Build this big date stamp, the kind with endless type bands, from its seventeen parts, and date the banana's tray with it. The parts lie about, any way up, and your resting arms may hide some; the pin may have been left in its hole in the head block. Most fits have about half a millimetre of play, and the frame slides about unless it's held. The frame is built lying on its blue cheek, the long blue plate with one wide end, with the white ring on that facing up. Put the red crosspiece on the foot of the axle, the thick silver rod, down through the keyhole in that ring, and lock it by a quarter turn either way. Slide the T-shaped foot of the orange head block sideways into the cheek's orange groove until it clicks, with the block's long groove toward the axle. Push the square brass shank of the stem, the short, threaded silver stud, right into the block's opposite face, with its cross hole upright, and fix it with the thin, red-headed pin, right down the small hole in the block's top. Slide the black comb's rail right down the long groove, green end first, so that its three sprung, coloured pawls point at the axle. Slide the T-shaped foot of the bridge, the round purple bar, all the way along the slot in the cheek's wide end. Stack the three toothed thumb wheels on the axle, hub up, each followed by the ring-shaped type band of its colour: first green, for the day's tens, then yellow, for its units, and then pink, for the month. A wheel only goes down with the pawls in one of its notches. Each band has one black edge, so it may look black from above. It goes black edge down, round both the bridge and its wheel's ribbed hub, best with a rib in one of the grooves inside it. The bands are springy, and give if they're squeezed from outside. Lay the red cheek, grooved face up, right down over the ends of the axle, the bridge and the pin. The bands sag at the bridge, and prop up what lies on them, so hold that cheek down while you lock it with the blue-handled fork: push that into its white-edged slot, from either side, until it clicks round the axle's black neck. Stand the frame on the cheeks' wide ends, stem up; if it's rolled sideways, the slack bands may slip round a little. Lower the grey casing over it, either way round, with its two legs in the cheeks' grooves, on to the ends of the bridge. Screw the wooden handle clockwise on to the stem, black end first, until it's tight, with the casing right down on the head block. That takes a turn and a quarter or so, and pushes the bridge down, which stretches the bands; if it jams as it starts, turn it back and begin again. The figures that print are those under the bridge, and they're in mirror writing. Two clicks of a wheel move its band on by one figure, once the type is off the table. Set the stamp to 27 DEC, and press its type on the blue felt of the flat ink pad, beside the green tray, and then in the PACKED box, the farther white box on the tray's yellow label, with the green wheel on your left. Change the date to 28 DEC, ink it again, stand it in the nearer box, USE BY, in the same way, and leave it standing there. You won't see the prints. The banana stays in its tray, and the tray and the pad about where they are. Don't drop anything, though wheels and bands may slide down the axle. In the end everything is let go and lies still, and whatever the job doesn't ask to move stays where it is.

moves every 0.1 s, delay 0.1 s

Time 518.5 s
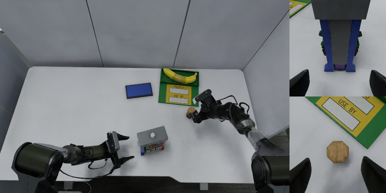C562 R563714346470587540582502557064 L489721306582551524529498404079

L503496501
L503496501
L503496501
L502497501
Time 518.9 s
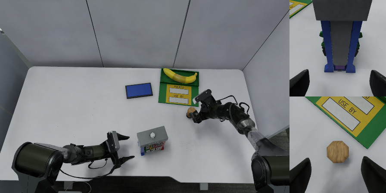C562 R563714346470587540582502557064 L489721307583551524529497404079

L502497500
L501498500
hold
hold
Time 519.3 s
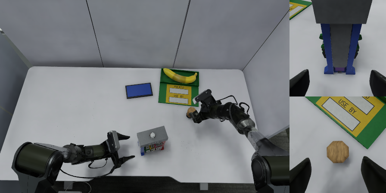C562 R563714346470587540582502557064 L490721307583550524529497404079

hold
R499504502
R498508503
R495515507
R493518509
R493517509
R493513509
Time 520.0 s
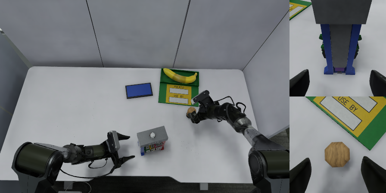C562 R562720348471587539582502557064 L490720307583550523529497404079

R494510510
R494507509
R495506509
R495503507
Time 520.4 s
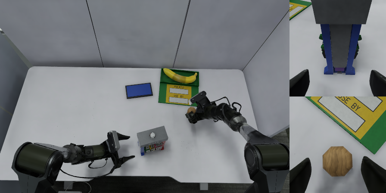C562 R560724349471587539582502557064 L490720307583550523529497404079

R495503507
R495503507
R495504507
R496502506
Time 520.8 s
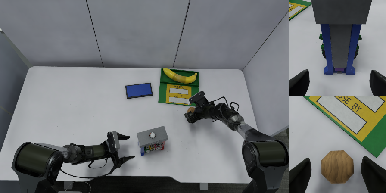C562 R560726351471587539582502557064 L490720307583550523529497404079

R497500505
R498498504502500500460
R498497504502500500460
R498497503501500500460
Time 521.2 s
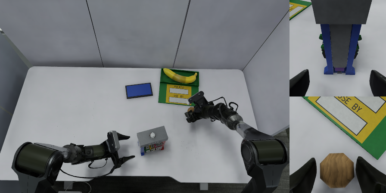C562 R559727351471587540582502557044 L490720307583550523529497404079

R498498502501500500464
R498498502501500500464
R499498502501499500464
R499498502
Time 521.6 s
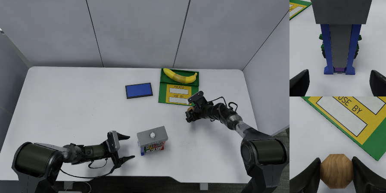C562 R559727352471587540582501557038 L490720307583550523529497404079

hold
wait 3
R500497499 L502500501
R500494499 L503500501501501499500
R499484499 L509504503
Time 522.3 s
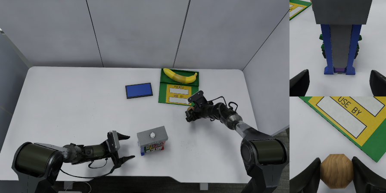C562 R559727352471587541582501557038 L490720307584550524529497404079

R498474499 L515508504
R492465499501498500490 L521513506
R486462497502495501490 L524516509
R470455493503490501490 L520513508
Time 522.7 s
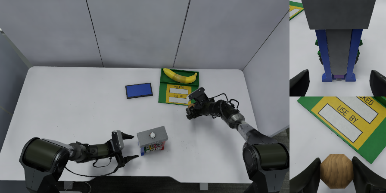C562 R558719353470586541582501558038 L495722308584549522527498404079

R456450488504485502490 L513510506
R444445480504481502490 L506506503
R440445472504479502490 L503505501
R443450465502480501490 L501504500499499500460
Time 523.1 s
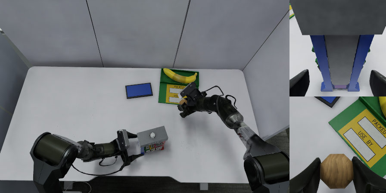C562 R540701349460583539568499573038 L499725309584549523527498404079

R449456462501481500490 L501503500499500500460
R453459454500480498490 L501503500500500500460
R454460446500478498490 L501503500500499500460
R461464441499479497490 L500503500499499500460
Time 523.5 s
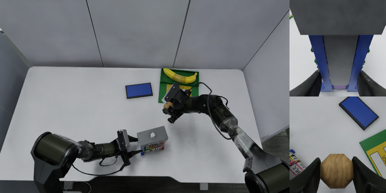C562 R523689338452582531552498586038 L499725309584549523527498404046

R468469439498480496490 L500503500499500501460
R480481447497484495490 L500504499499500501460
R488490454496488494490 L500504499
R494499468497493495490 L500504499
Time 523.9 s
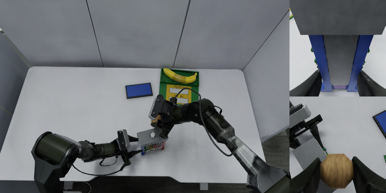C562 R511680320450585518531499595038 L500725310585548523527498404046

R497504479498496496490 L499504500
R499507489 L499504499
R501509494 L499504499
R502507497 L499504499
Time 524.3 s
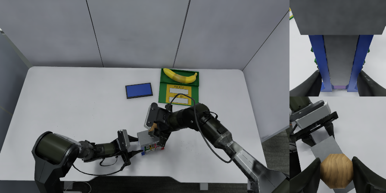C562 R509681313452587512525500597038 L500725310585548523527498404046

R502505500 L499504499
R502503501 L499504499
R502502500 L499504499
R502501500 L499504499
